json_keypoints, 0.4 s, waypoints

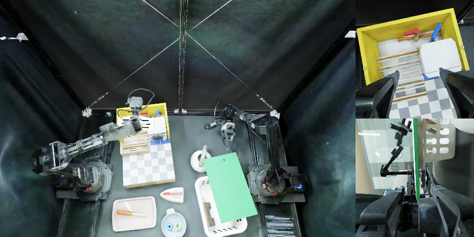R 174 -258 120, -99 13 -1, 1 0 -100, 38. L 224 190 313, 57 -1 -82, -2 -100 0, 59. Camera -218 11 1244, 44 0 -90, 2 -100 0
{"right": {"points": [292.6, -273.4, 120.9, 173.4, -257.7, 149.2, 173.8, -257.7, 91.2]}, "left": {"points": [155.9, 191.6, 411.5, 223.5, 150.2, 313.0, 225.1, 229.3, 312.7]}}

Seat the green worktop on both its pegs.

{"right": {"points": [249.4, -260.3, 118.3, 129.4, -255.4, 146.9, 129.5, -255.3, 89.2]}, "left": {"points": [155.6, 191.4, 411.4, 223.2, 149.7, 313.0, 224.8, 229.5, 312.6]}}
